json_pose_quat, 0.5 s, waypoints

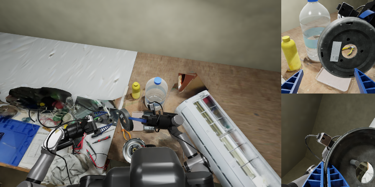R 354 71 309, 4 93 36, 40 31 -86, 5. L 372 212 269, 41 -89 -19, -91 -42 0, 77. Camera 50 13 1150, 49 -1 -87, -3 -100 -1
{"right": {"position": [0.354, 0.071, 0.309], "rotation": [0.803, -0.559, -0.099, -0.179], "gripper": 0.005}, "left": {"position": [0.372, 0.212, 0.269], "rotation": [0.342, 0.650, -0.415, 0.536], "gripper": 0.077}}

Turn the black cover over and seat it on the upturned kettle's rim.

{"right": {"position": [0.353, 0.069, 0.312], "rotation": [0.819, -0.538, -0.088, -0.178], "gripper": 0.000}, "left": {"position": [0.374, 0.211, 0.270], "rotation": [0.344, 0.647, -0.411, 0.542], "gripper": 0.078}}
